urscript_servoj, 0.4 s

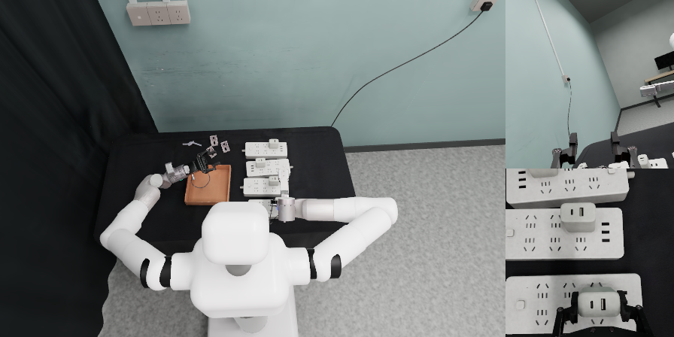R joints 78 55 -107 -132 122 -1 -73, 355 -173 83, 52 -2 -85, -5 -100 -1, 48. L joints -50 46 72 -64 -76 -50 -62, 485 102 259, 19 -92 33, -90 -30 -32, 43. Camera -197 -34 1317, 51 -2 -86, -5 -100 -1
servoj([1.3616, 0.9670, -1.8644, -2.3045, 2.1352, -0.0160, -1.2757]) # right
rq_move(82) # right
servoj([-0.8688, 0.7943, 1.2539, -1.1092, -1.3321, -0.8804, -1.0750]) # left
rq_move(98) # left

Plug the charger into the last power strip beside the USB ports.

servoj([1.3676, 0.9603, -1.8778, -2.2957, 2.1337, -0.0210, -1.2692]) # right
rq_move(245) # right
rq_move(94) # left
